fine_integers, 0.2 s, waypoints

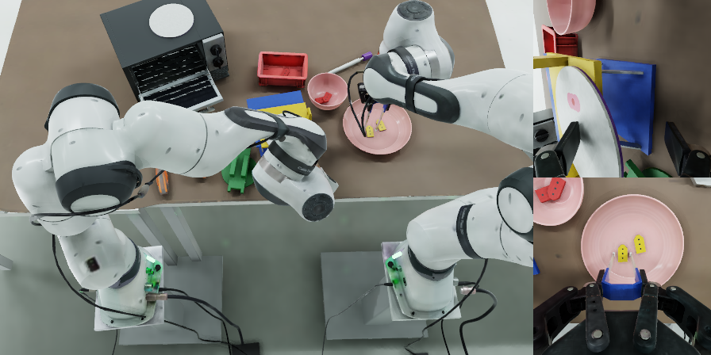R 369 -288 133, 0 0 -100, 2 -100 0, 44. L 281 -52 75, 76 10 -64, -63 -9 -77, 78. Camera -317 18 1165, 42 0 -91, -2 -100 -1
36882,-28764,13299,-31408,-263,-54,4380,28051,-5171,7478,-18006,15612,-7381,7798

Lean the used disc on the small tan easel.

36889,-28762,13329,-31408,-275,-48,4375,26471,-4387,9687,-16981,14509,-8068,3783
